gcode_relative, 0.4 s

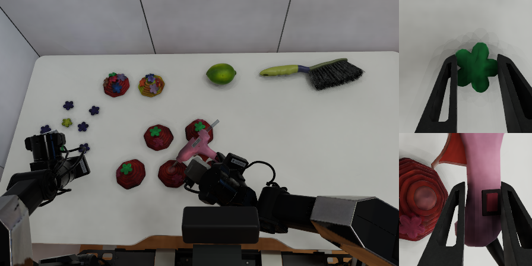R 254 0 107, 76 28 -58, 63 -51 58, 24. L 257 385 43, 45 17 -88, 35 -94 0, 28. Camera -13 -1 846, 42 6 -91, 2 -100 -5

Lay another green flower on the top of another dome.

T1 G91 G1 X0.0 Y0.0 Z0.0 A0.0 B0.0 C0.0 S0.0
T2 G91 G1 X2.3 Y-38.4 Z11.5 A-0.4 B-0.2 C-8.0 S9.4
